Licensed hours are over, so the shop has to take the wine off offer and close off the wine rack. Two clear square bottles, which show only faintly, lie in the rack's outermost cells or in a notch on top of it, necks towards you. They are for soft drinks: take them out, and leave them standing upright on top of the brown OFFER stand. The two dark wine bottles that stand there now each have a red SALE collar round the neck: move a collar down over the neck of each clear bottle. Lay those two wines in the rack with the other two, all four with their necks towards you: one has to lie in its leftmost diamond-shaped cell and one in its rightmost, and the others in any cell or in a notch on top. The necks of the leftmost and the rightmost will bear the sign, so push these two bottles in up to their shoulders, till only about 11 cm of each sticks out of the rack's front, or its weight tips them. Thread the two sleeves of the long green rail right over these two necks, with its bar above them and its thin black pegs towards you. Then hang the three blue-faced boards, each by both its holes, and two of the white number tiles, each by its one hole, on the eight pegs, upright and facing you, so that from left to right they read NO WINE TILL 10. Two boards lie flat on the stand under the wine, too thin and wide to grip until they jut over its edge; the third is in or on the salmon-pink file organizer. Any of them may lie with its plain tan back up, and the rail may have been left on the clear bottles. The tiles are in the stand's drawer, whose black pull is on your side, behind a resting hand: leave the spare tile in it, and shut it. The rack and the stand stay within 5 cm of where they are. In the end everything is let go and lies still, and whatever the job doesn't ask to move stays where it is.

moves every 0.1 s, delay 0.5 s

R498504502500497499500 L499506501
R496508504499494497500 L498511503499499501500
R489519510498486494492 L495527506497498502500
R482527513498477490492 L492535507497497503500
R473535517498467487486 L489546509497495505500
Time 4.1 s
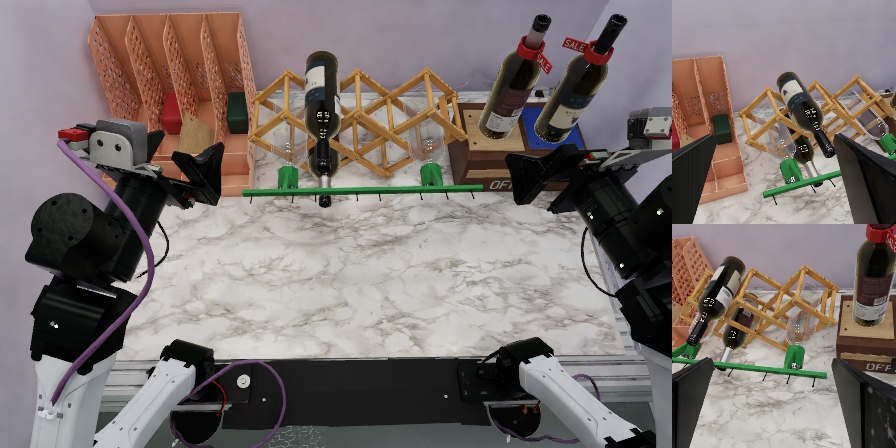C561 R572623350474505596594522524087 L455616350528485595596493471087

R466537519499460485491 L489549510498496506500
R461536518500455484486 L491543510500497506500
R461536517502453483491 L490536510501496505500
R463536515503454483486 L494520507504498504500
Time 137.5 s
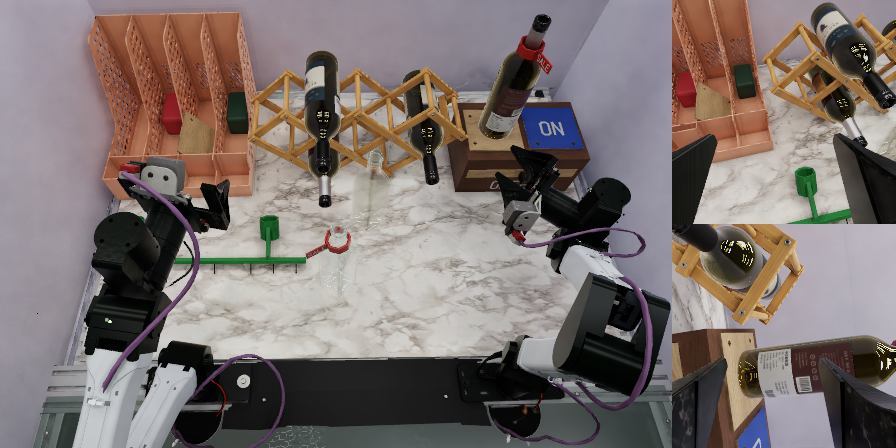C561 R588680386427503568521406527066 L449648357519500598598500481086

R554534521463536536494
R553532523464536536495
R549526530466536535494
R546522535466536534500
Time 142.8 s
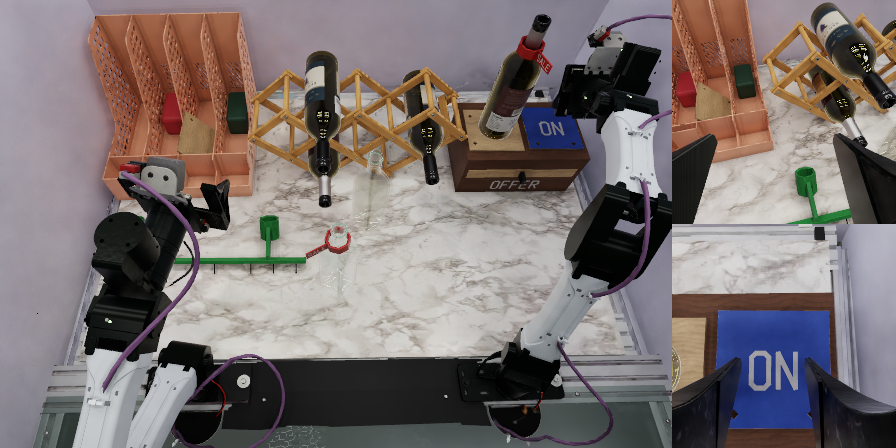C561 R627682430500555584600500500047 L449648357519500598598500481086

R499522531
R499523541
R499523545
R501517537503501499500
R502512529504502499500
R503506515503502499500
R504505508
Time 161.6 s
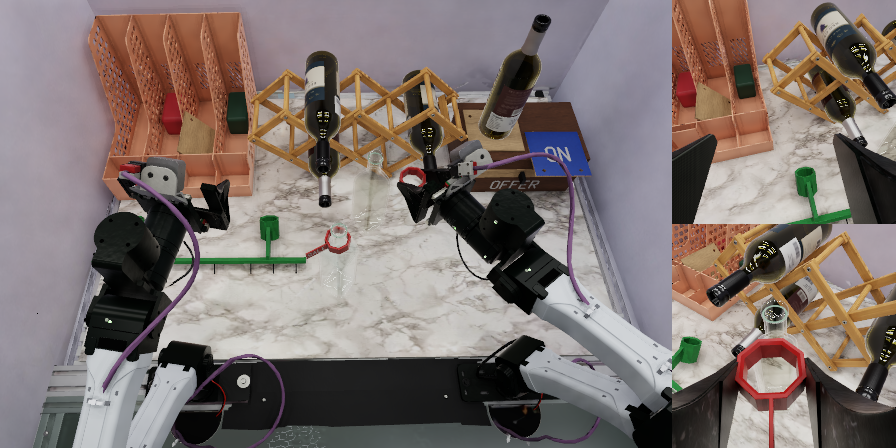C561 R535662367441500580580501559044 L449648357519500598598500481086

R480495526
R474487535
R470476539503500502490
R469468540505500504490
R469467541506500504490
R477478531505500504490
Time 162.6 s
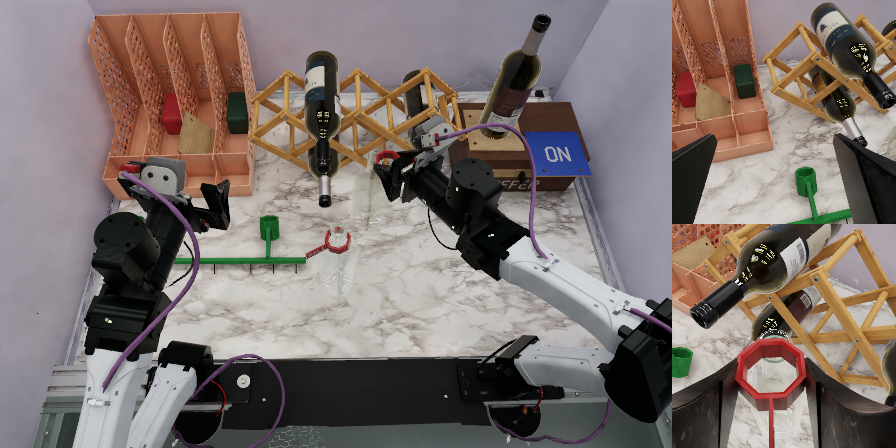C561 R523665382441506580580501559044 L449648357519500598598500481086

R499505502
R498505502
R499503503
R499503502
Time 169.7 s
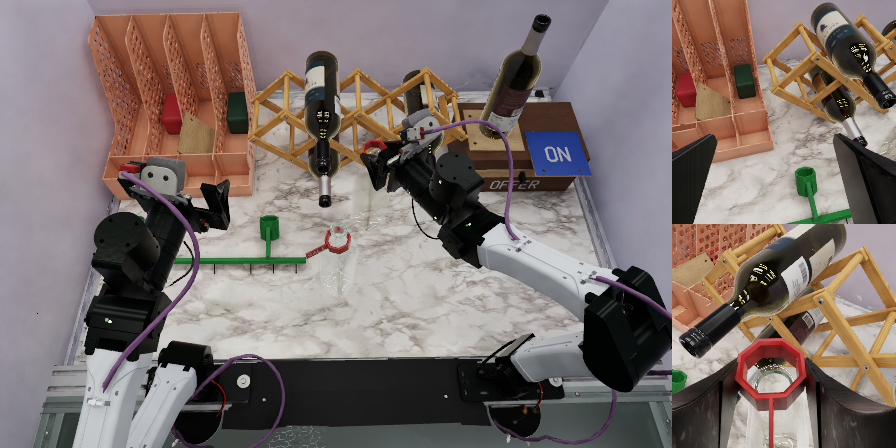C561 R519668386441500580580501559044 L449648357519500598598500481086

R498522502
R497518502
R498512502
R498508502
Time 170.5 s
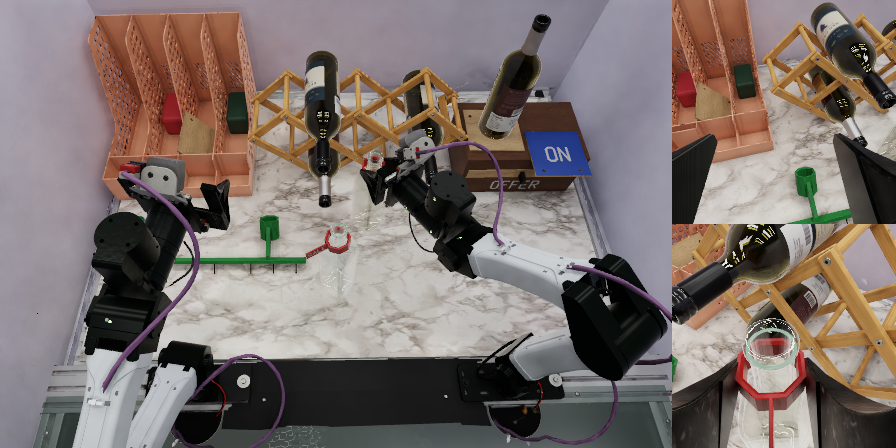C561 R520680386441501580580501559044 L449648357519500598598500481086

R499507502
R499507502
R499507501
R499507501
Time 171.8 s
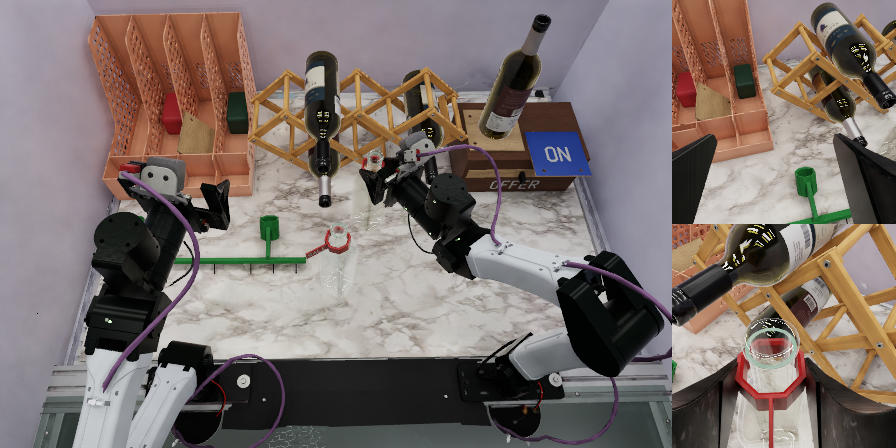C561 R519680386441499580580501559044 L449648357519500598598500481086

R500506500
R499506500
R499506500
R500505501
R500505501
R500505501
R499506500
R499505500
R500505500
R500505501
R500505501
R500505501
R500505500
R500505500499500499509
R499504500
R500505500
R500504501
R500505501
R500505500499500499519
R500505500499500499519
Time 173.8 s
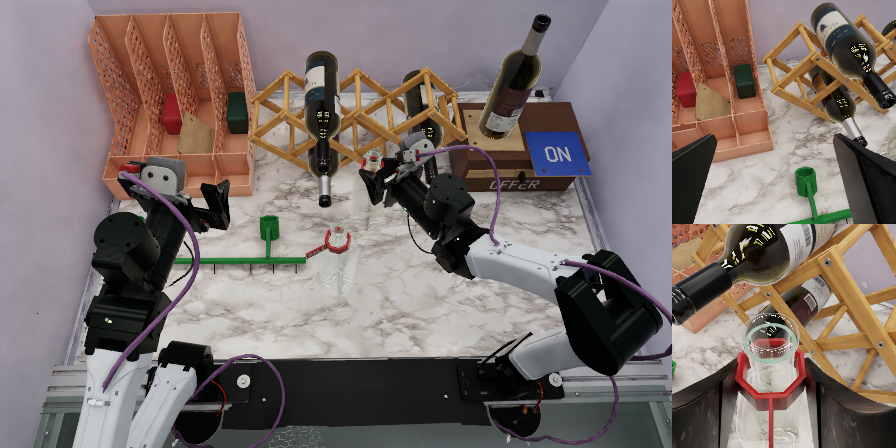C561 R519680387441499580580501559044 L449648357519500598598500481086

R500504500499500499515
R500504500
R500503500
R500503500
R500503500
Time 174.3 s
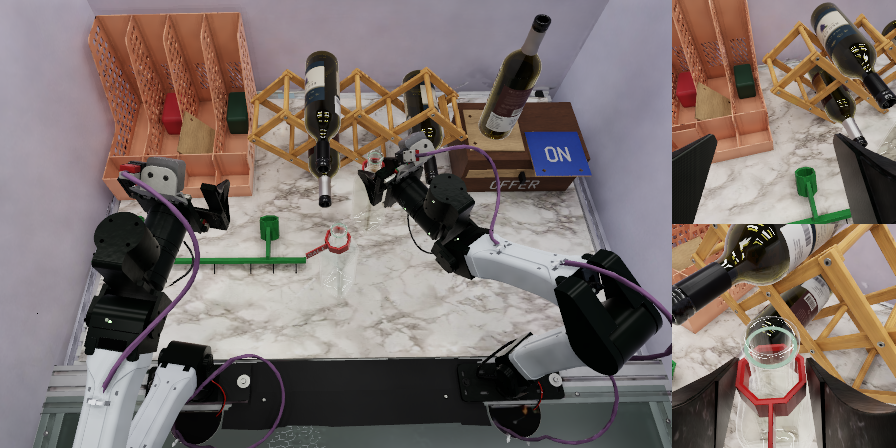C561 R519680387441499580580501559062 L449648357519500598598500481086

R508504489499500499505
R516504479499500499505
R524498467498499499500
R528483460
R525463461497495500500
R521456463492492498500
R517460458486490495507
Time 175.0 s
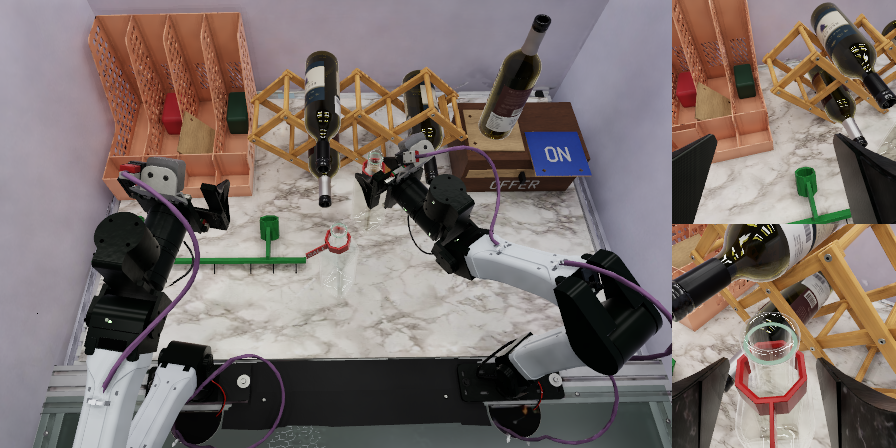C561 R521684385441502580580501559067 L449648357519500598598500481086

R514462453483490493507
R504479442483493491508
R495497436484495489500
R482517432486499486505
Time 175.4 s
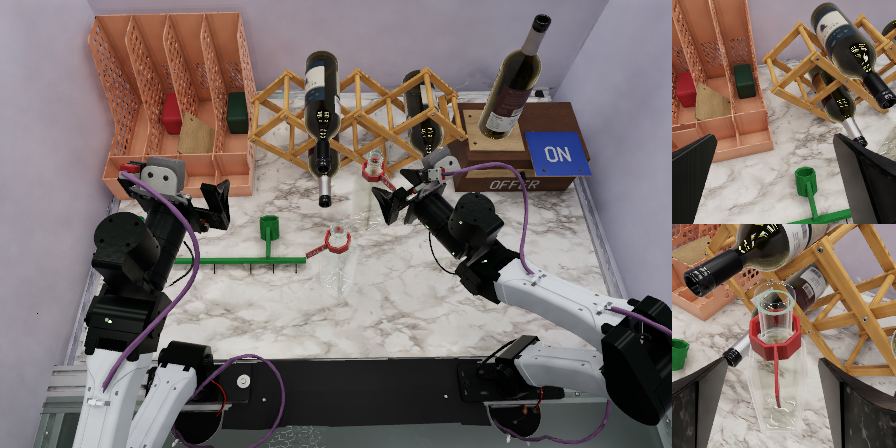C561 R530670372438499578578502562068 L449648357519500598598500481086

R480525437490506484500
R493522443498512486500
R508514450505516489500
R516514469507516492505
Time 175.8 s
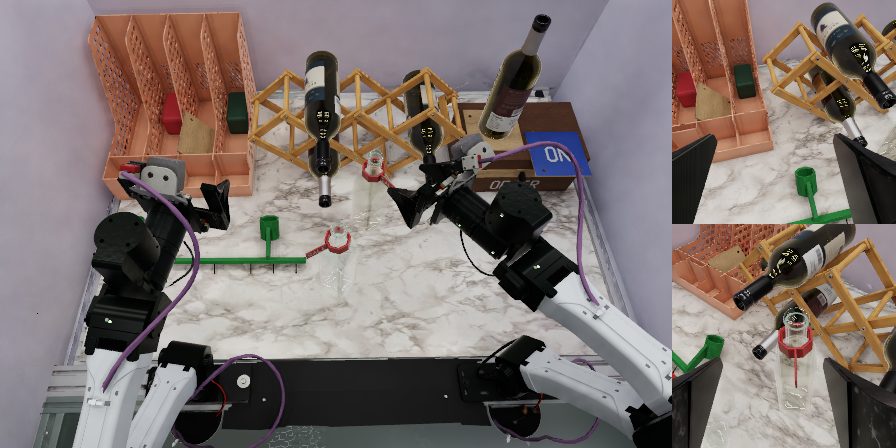C561 R528657354429506571571505570076 L449648357519500598598500481086

R515521482506513492505
R505537506502506491505
R493545518498498491500
R489547525494488495500
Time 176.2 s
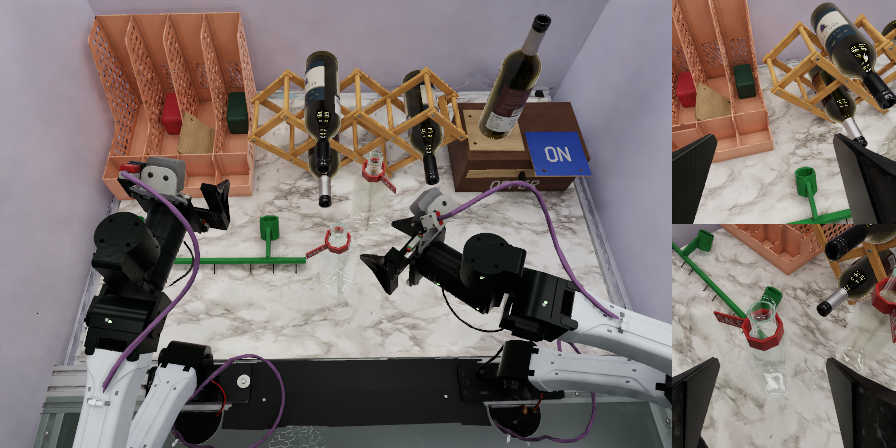C561 R518663331426517565566500575078 L449648357519500598598500481086

R487544527492481498500
R488533516493477501500
R487521505495475504500
R486506495499478505500
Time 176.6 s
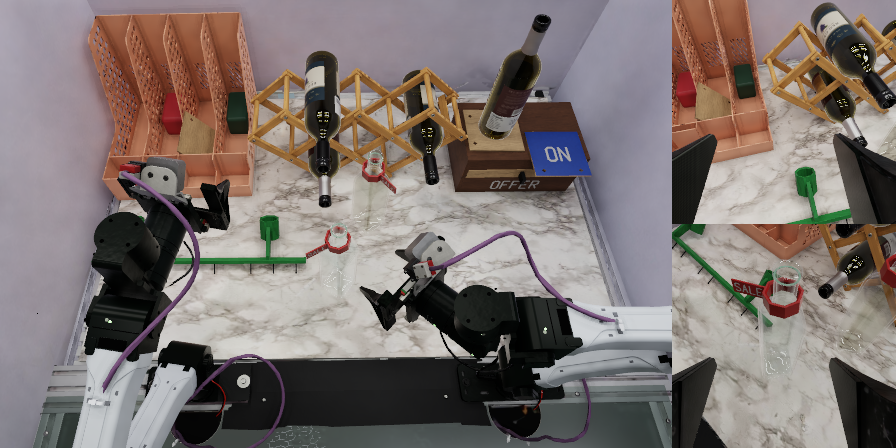C561 R520674329431521570570493571084 L449648357519500598598500481086

R487499492501482504500
R490496492502488502500
R493496495502492501500
R496497497502496500500
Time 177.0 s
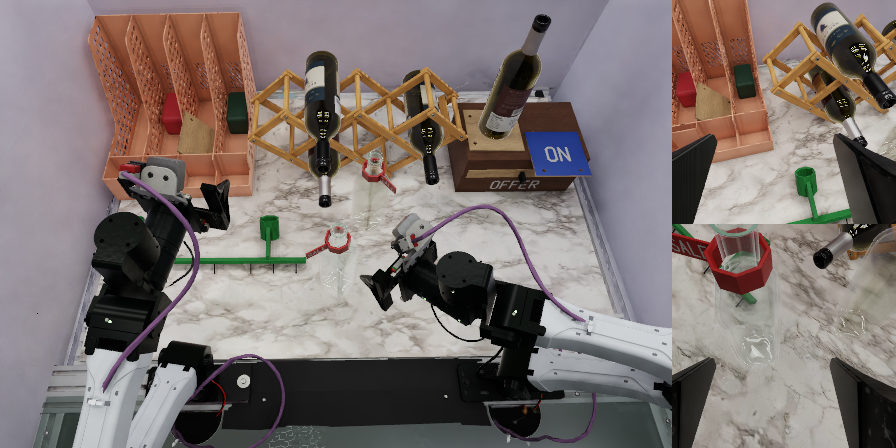C561 R521687339427530562564498577084 L449648357519500598598500481086

R498498499502497500500
R500498501
R500498501
hold
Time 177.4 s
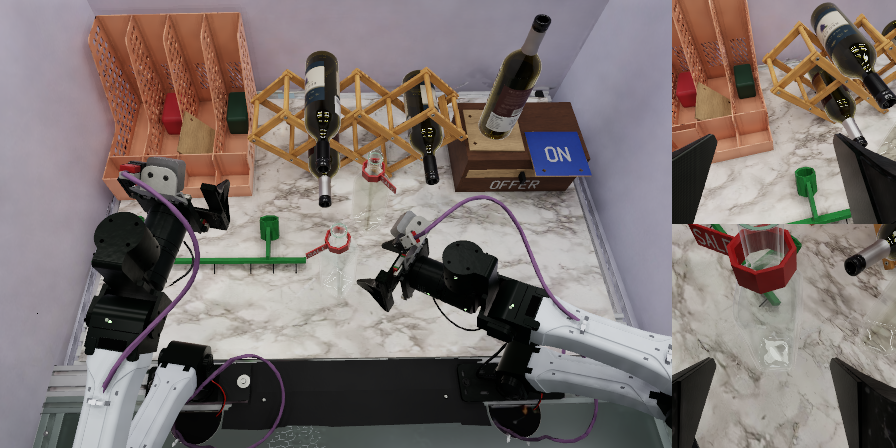C561 R518688337418527551553502585084 L449648357519500598598500481086

hold
hold
R497500504504500500500
R494502506505500501500
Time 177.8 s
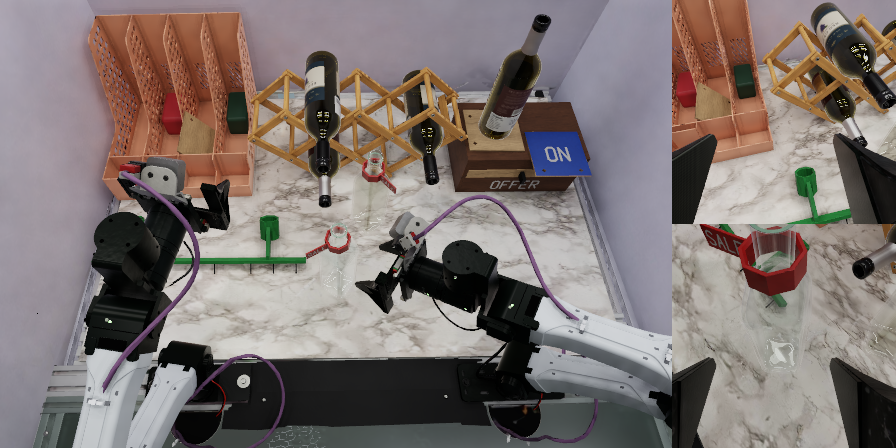C561 R517687336417527550552502585084 L449648357519500598598500481086

R486514510504500501500
R479523513
R470516518503500502500
R464502520504501505500
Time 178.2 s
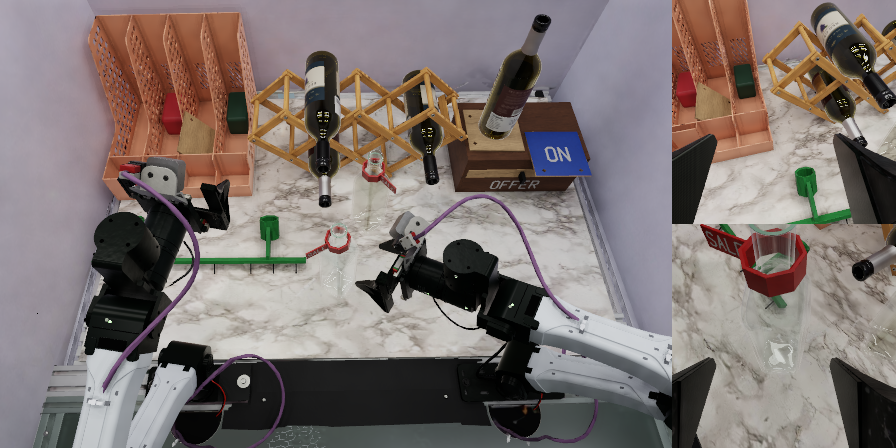C561 R517687337417526549551501586084 L449648357519500598598500481086

R463489521506501508500
R462481522506501509500
R464475522506501510500
R467475521506501509500
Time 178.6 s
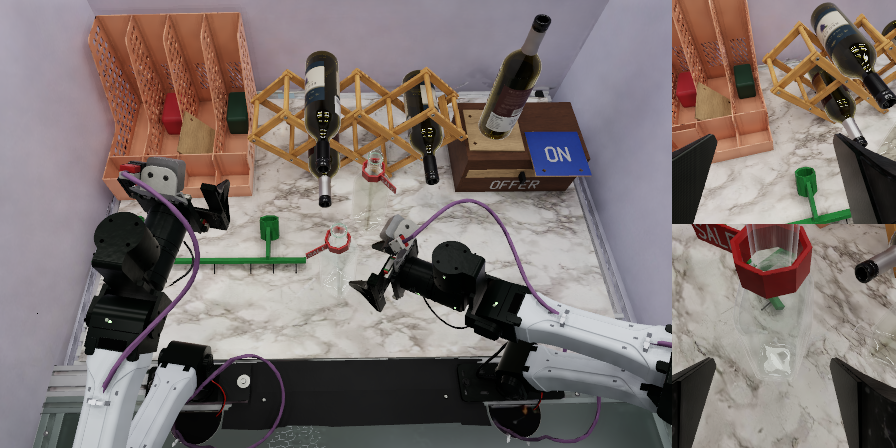C561 R512696340418529549551499586084 L449648357519500598598500481086

R475477515505501508500
R482479511504501506500
R488480507503501505500
R491480506503501505500
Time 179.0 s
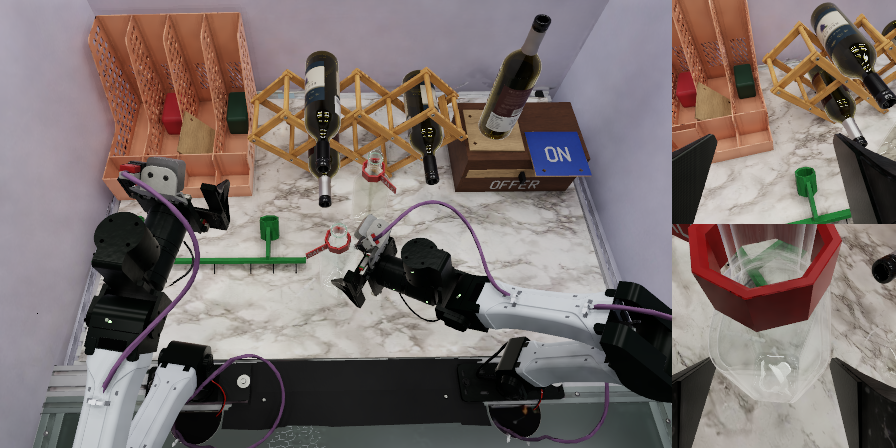C561 R504702345418529549551499586084 L449648357519500598598500481086

R495492502500501502500
R499504498497500499500
R499505498497500499460
R499504498497500499460
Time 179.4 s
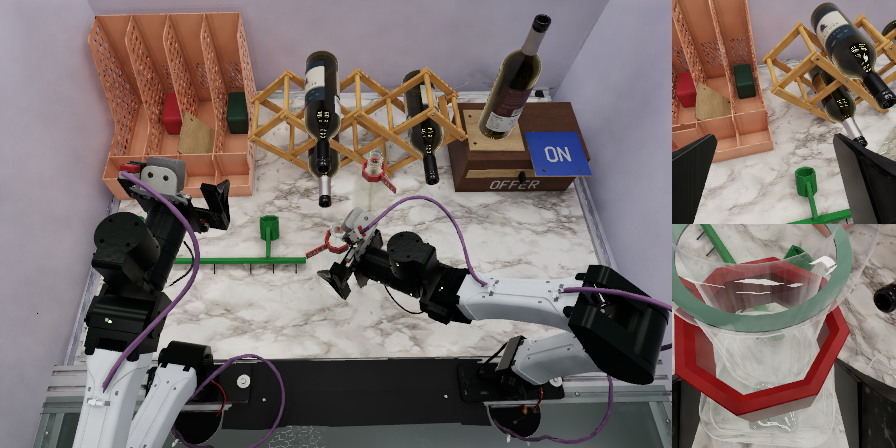C561 R499700348417525550551499586084 L449648357519500598598500481086

R499504498498501499460
R499504498498501499460
R499504498498501499460
R500504499498501499460
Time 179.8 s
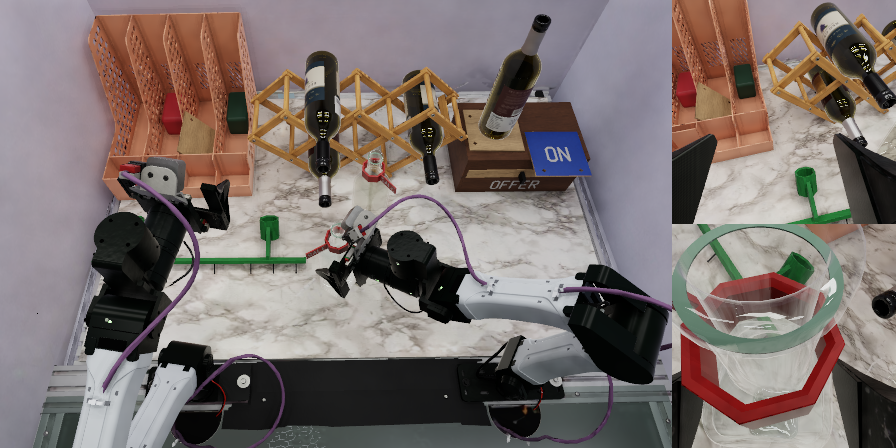C561 R499700348417525550551499586073 L449648357519500598598500481086

R500504499
R500504499
R500504499
R500504499
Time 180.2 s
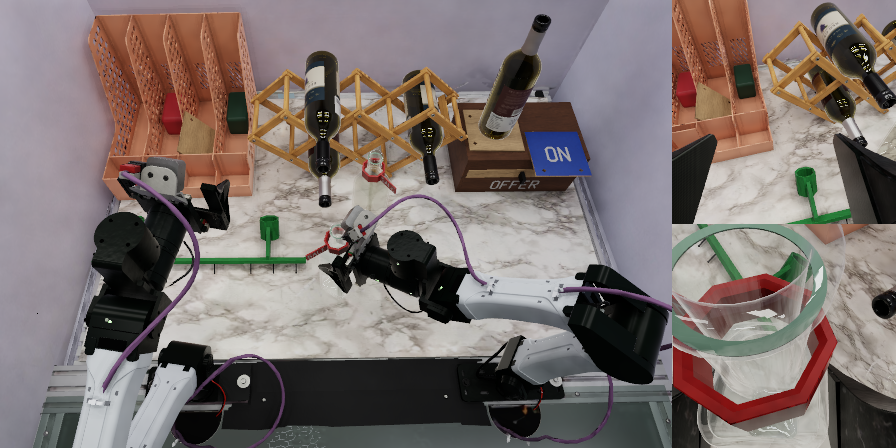C561 R499700348417525550551499586063 L449648357519500598598500481086

R500504499
R500504499
R500504499
R500504499
R500504499
R500504500
R500504499
R500504499
R500504499
R500504499
R500504499
R500504499
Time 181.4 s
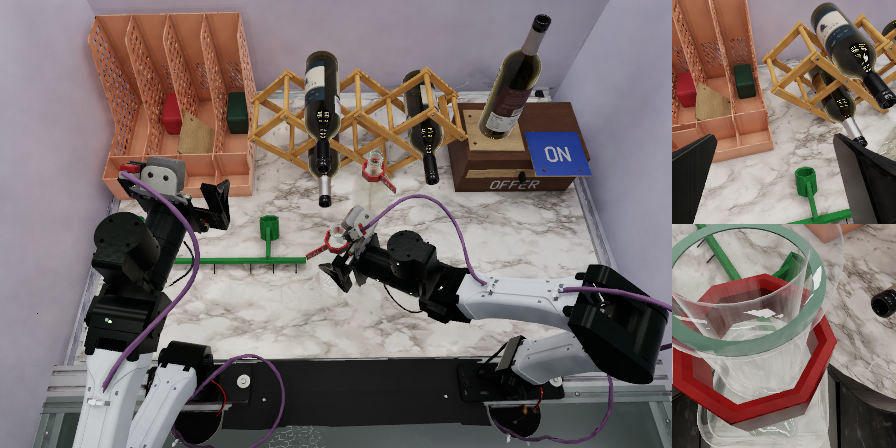C561 R499700348417525550552499586063 L449648357519500598598500481086

R500504499
R500504499
R500504499
R500504499
R500504499
R500503499
R495465502504499507490
R490426506509499516490
R493413504509499516490
R497399503510499517490
R510392497510498519490
R522391492510497521490
R535386487510496522490
R543382484510496523490
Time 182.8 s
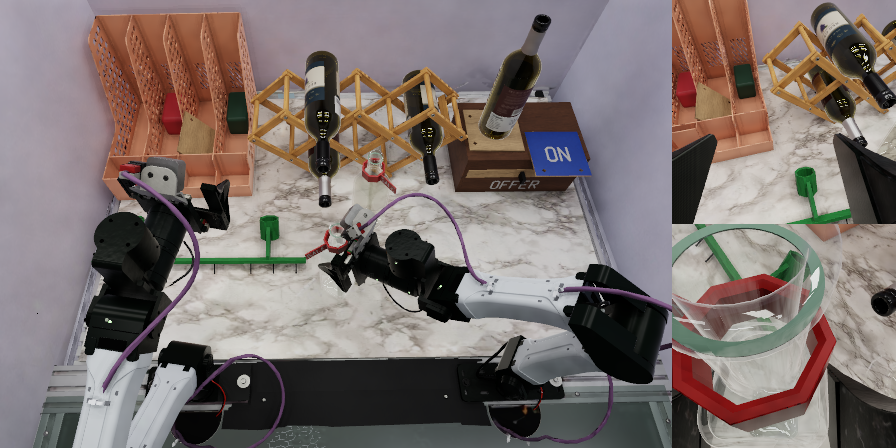C561 R499699348418528550552500585063 L449648357519500598598500481086

R546380486511497522490
R548378485512497521490
R552388488512500516490
R557400491512502510490
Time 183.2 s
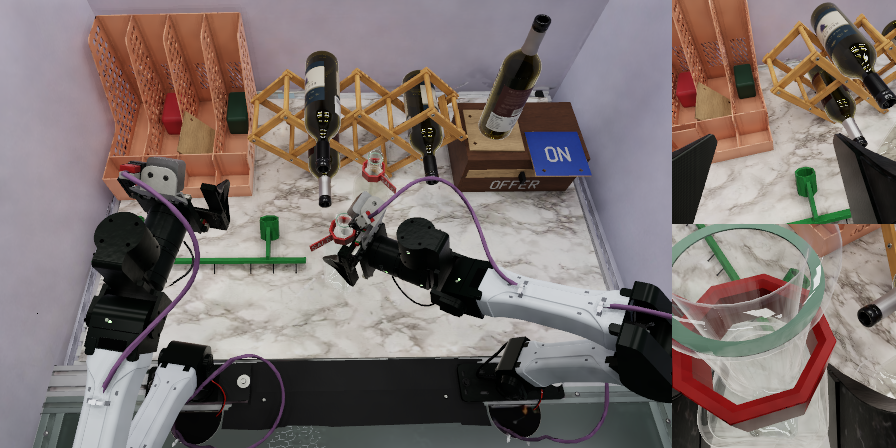C561 R504684345416524549551501586063 L449648357519500598598500481086

R561417498512507502490
R564428502513510496490
R568440508514514489490
R570447511515515485490
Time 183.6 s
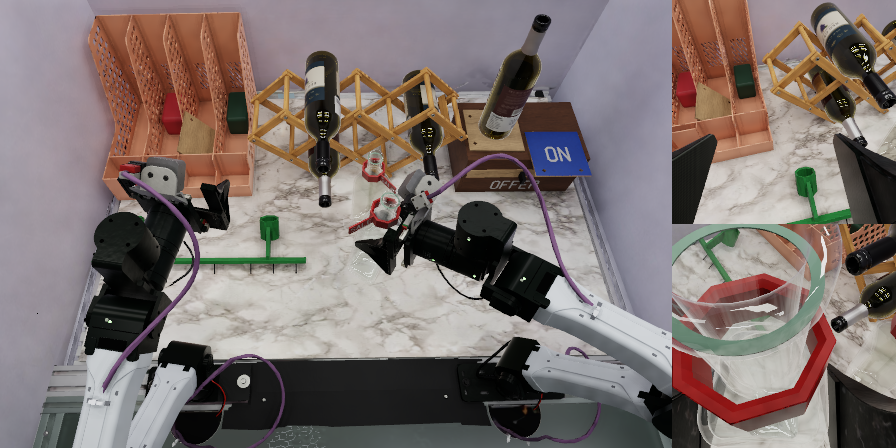C561 R519661344415515551552504585063 L449648357519500598598500481086

R573454517515519479490
R573460522515520475490
R575463524516522472490
R578463528516524469490
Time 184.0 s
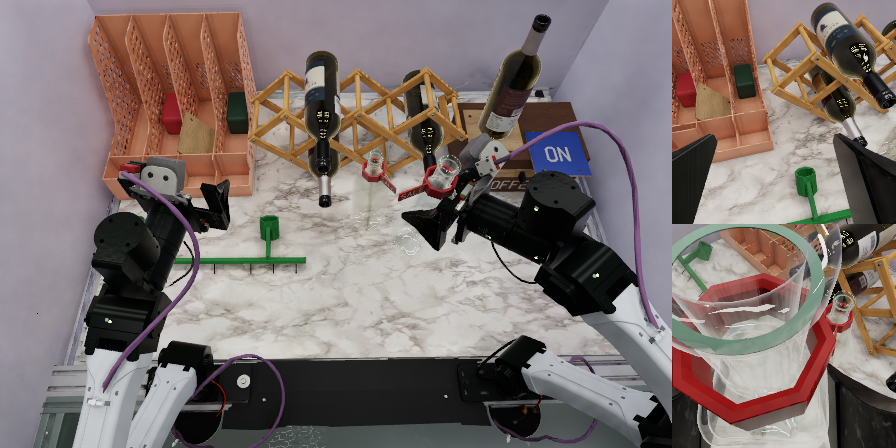C561 R539646348425519563564500577063 L449648357519500598598500481086

R579461530518525469490
R579457534519525469490
R577456539520524472490
R574453542521523475490
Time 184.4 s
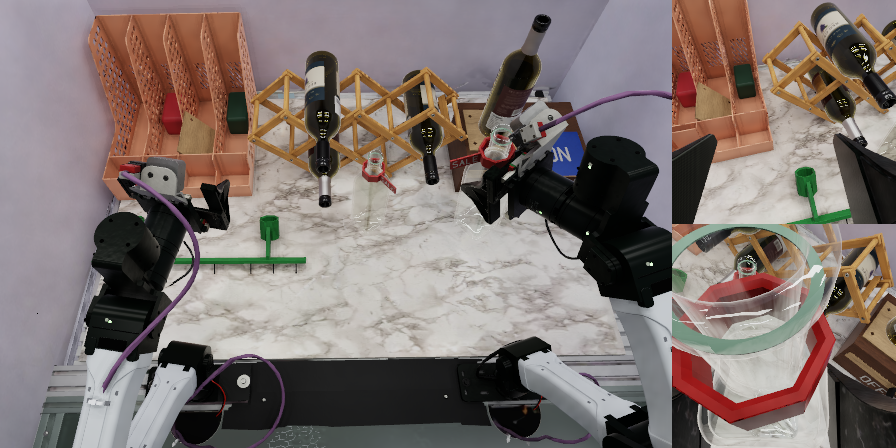C561 R562641357449534579579482558063 L449648357519500598598500481086

R568451549523520481490
R563445555526518484490
R557441562529515490490
R552440566530512494490
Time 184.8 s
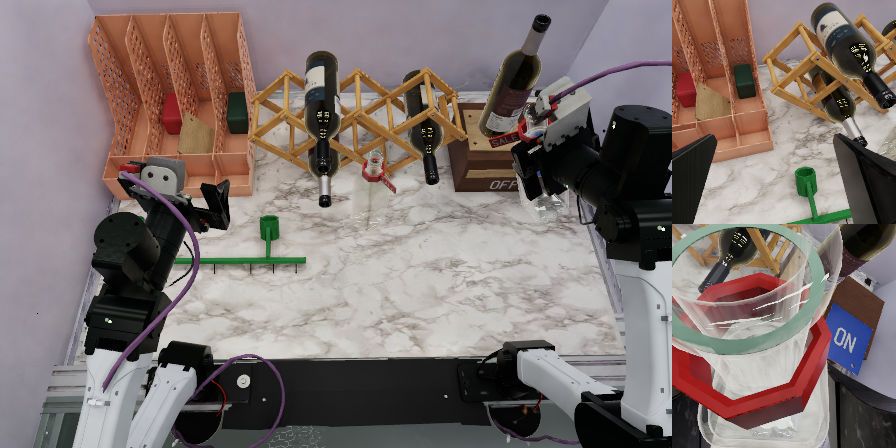C561 R585643367482546587583460538063 L449648357519500598598500481086

R544439571532509501490
R539437574534507506490
R530437579536504513490
R523437582537500517490
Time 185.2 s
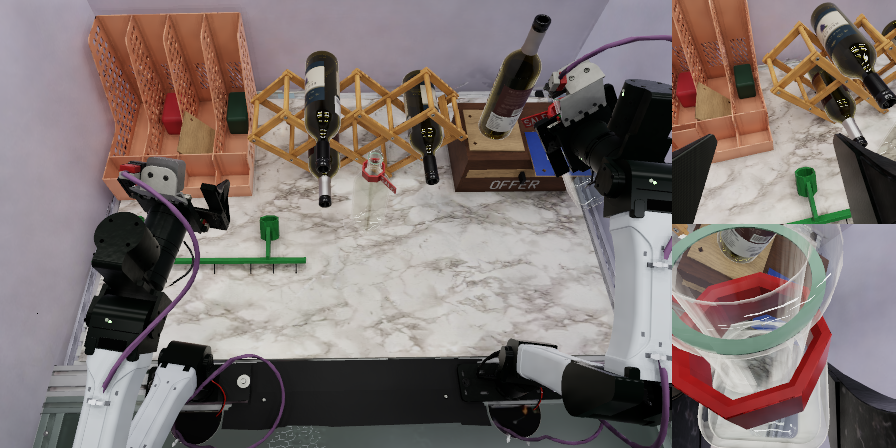C561 R604648381505549587584451523063 L449648357519500598598500481086

R519437583537498521490
R516436581537497522490
R514433573536497520490
R511429564535497518490
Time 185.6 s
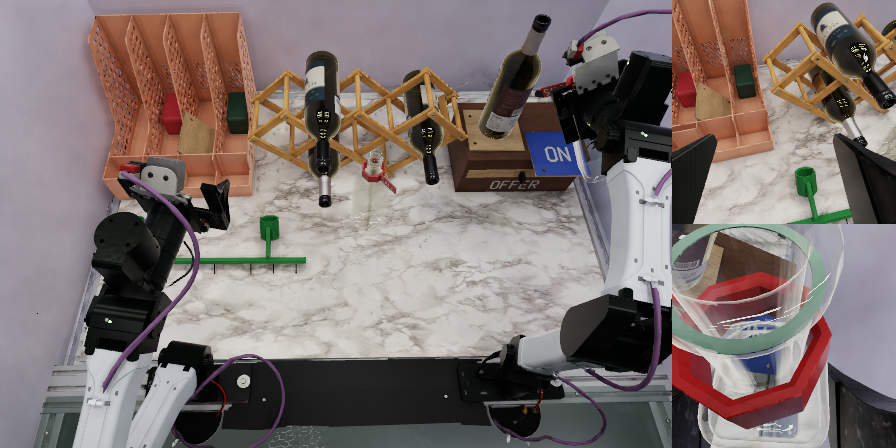C561 R617654402512547588590457511063 L449648357519500598598500481086

R508423548534497513490
R506418536532497509490
R504430521526497505490
R504443513520498503490
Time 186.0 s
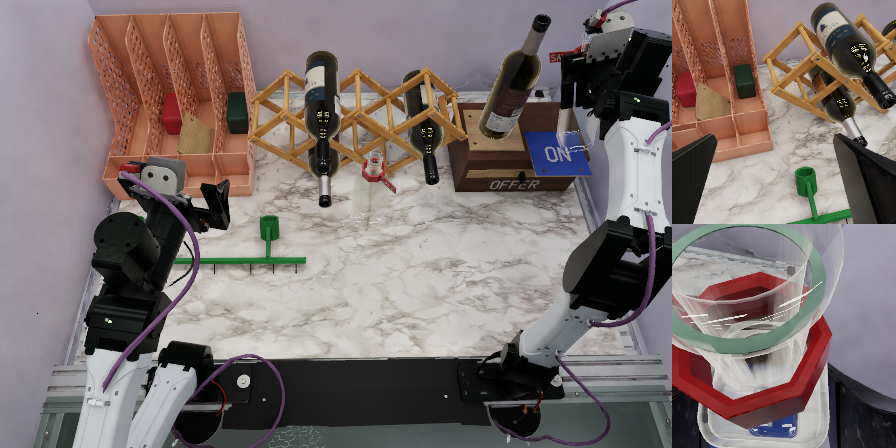C561 R623662427505541591598481503063 L449648357519500598598500481086

R504443506519498500490
R504441504519498498490
R504436503519498496490
R504434502520498496490
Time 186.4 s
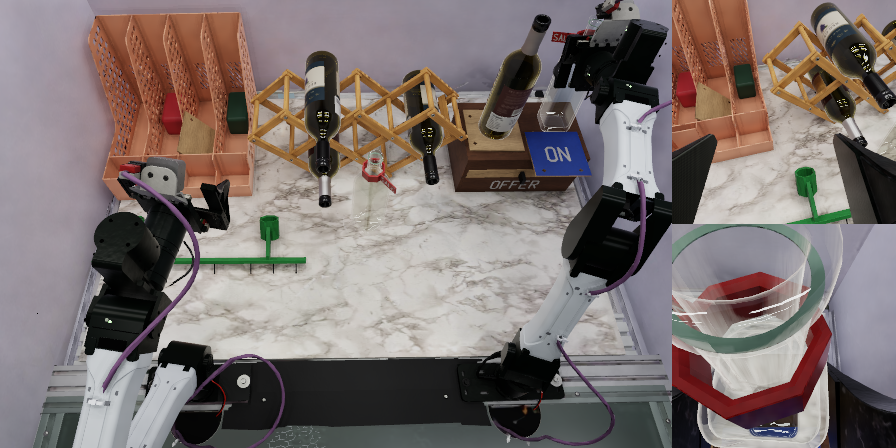C561 R625665440500535594600498501063 L449648357519500598598500481086

R504434503520498495490
R504434502520498495490
R504434502520498495490
R504434502520498495490
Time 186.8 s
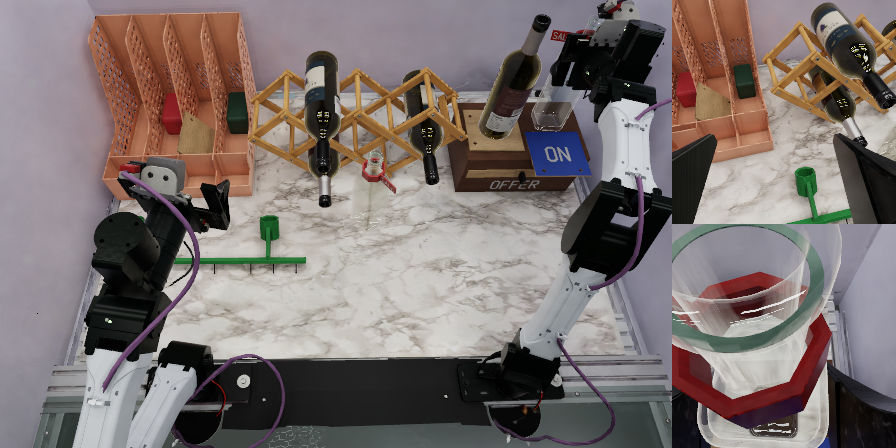C561 R625668441499536593600502500063 L449648357519500598598500481086

R504434502520498495490
R504434502520498495490
R504436503519498495490
R503441503518499495490
R501450502516499495490
R499462501512499496490
R498468500510499497490
R499468500510500497490
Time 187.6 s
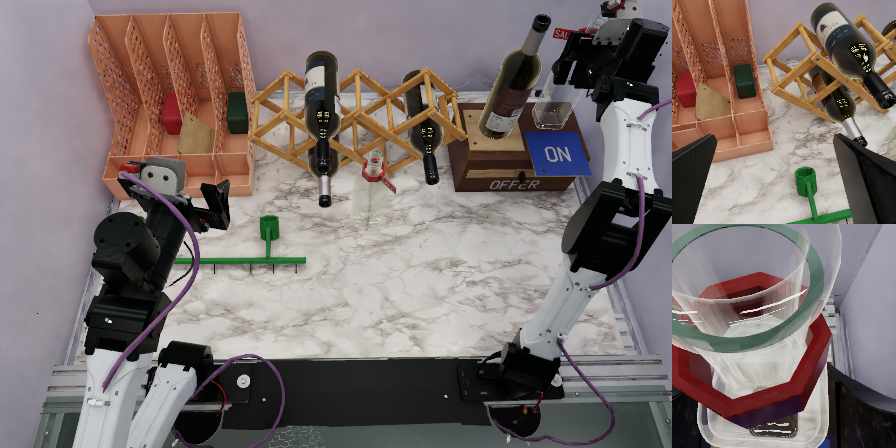C561 R626662442498531595600502501063 L449648357519500598598500481086

R499468500510500497490
R499468500510500496490
R500468500510500496490
R500468500510500496490
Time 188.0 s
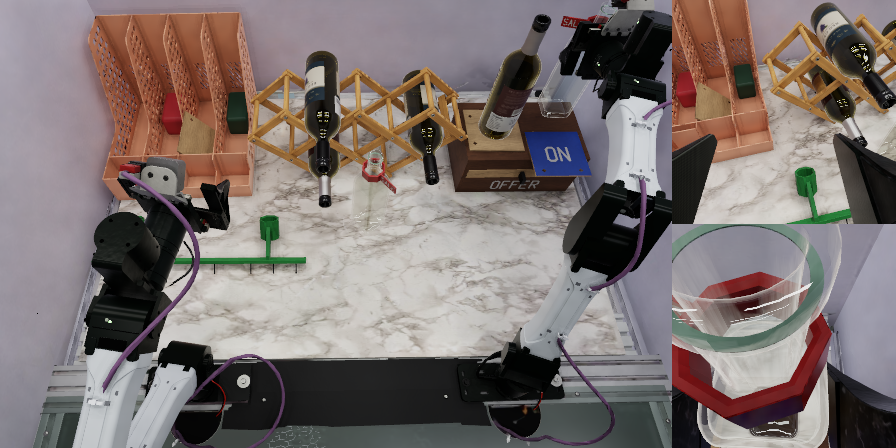C561 R626659442498528596600501502063 L449648357519500598598500481086

R500468500510500496490
R500468499510500496490
R500468500510500496490
R500469499510500496490
R500470499509500496490
R499470499509500496490
R499471499509500496490
R497465492511500496490
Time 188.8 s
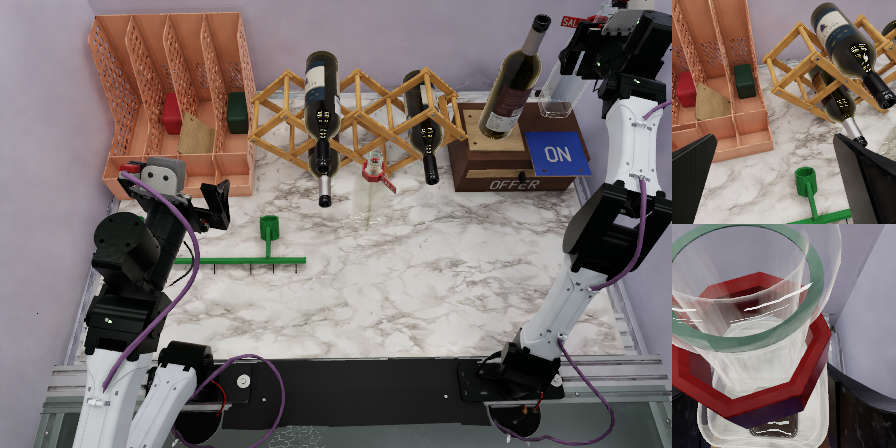C561 R626659442498528596600501502063 L449648357519500598598500481086

R495459485514500495490
R495472486513501495490
R496486489512501495490
R499494495510501495490
R501503500508501496490
R502502501507501497490
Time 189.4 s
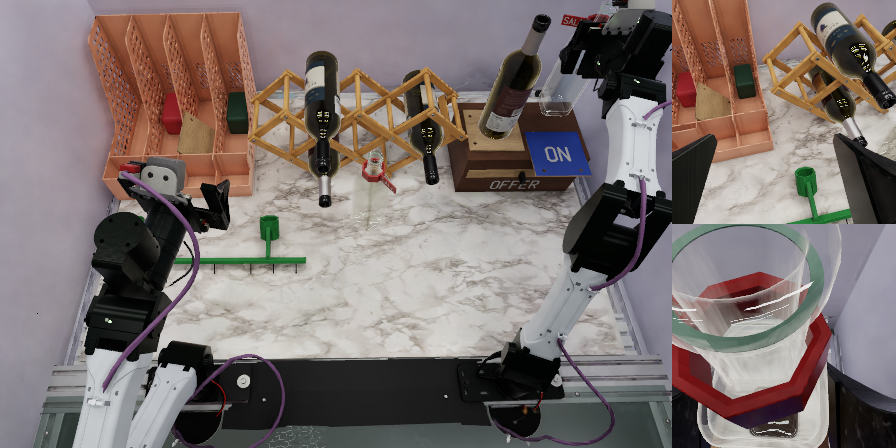C561 R626657441498525597600500502063 L449648357519500598598500481086

R502495500507502496490
R502488500507502496490
R502484500507502496490
R502510504500501499490
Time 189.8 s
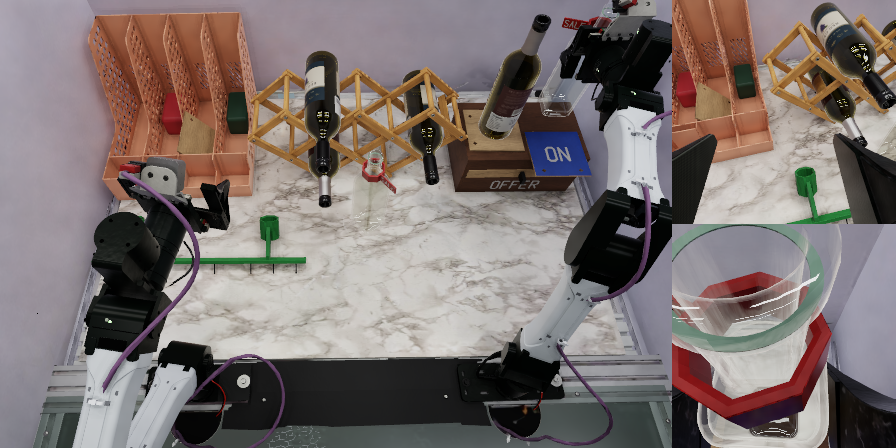C561 R625659439498522598600499502063 L449648357519500598598500481086

R503536508493501502490
R503535507493501502525
R503534507494501502525
R502526505495501501524
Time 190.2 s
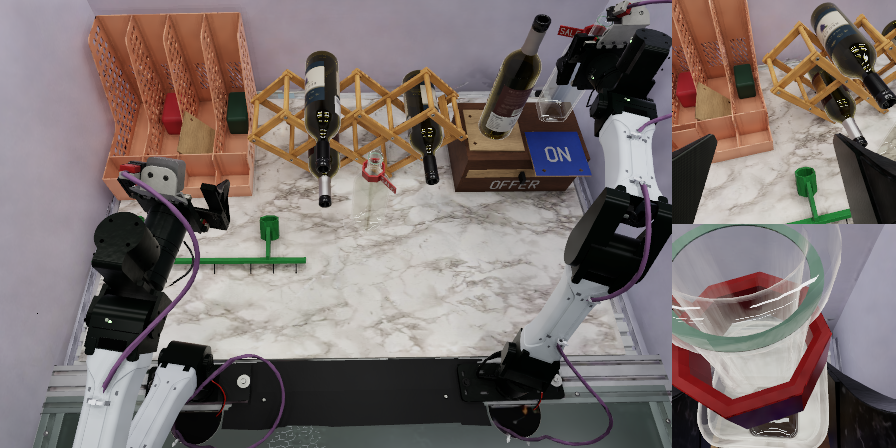C561 R625661440498521598600499502063 L449648357519500598598500481086

R502525503495501501500
R501529502493501502500
R501532501492501502500
R501533501491501503500
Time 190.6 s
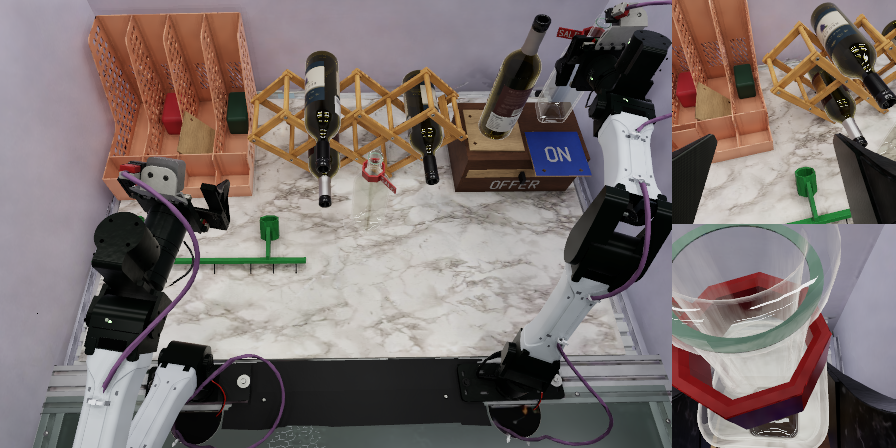C561 R626663441498522598600499502084 L449648357519500598598500481086

R501533501491501503500
R501533501491501503500
R501535501491501503500
R501537500490501503500
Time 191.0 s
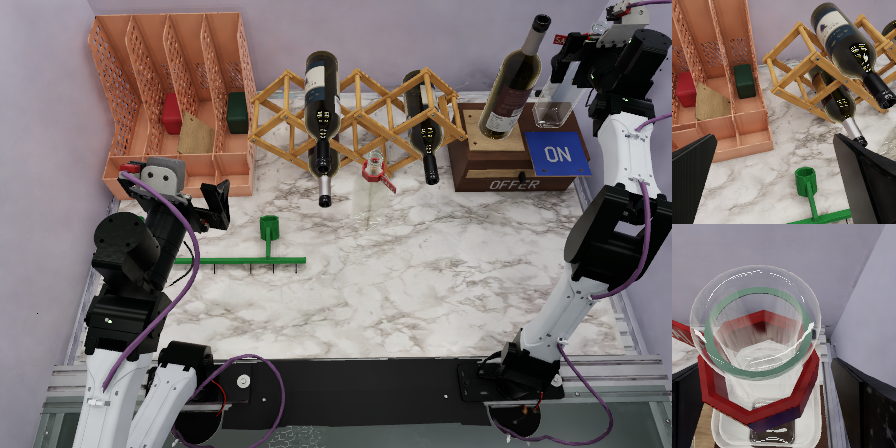C561 R626661441498519598600498502086 L449648357519500598598500481086

R501537500491501503500
R501537500491501503500
R501537500490501503500
R501537500491501503500
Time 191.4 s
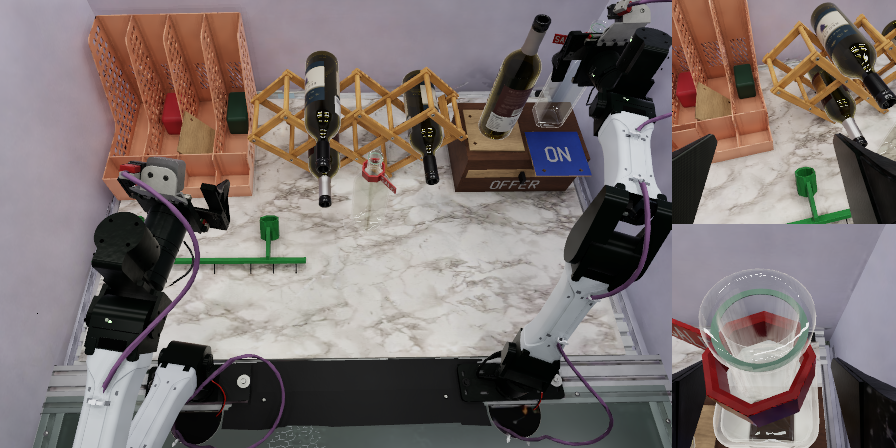C561 R626660442498518598600498502086 L449648357519500598598500481086

R501537500491501503500
R501537500491501503500
R501537500491501503500
R501537500491501503500
R501536500491501503500
R501533500491501503500
R500523500493500502500
R499512498496500501500
R499506498
R500504498
R500504498
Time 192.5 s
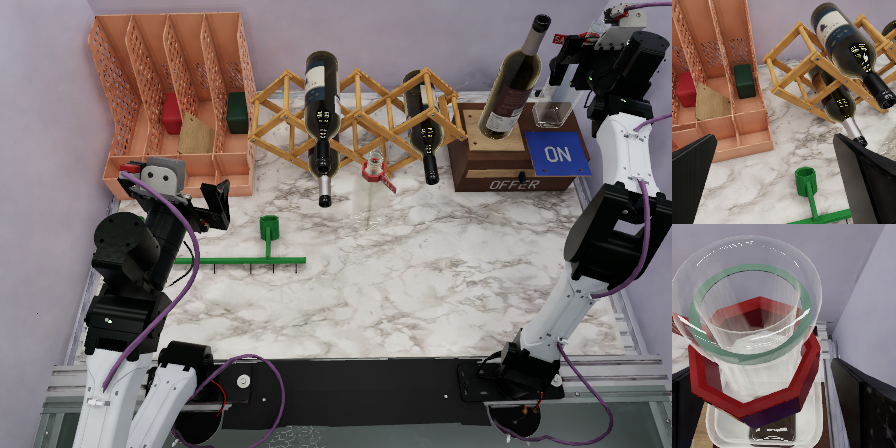C561 R626666442498523597600499502086 L449648357519500598598500481086

R500504498
R499504498
R500504498
R500504498
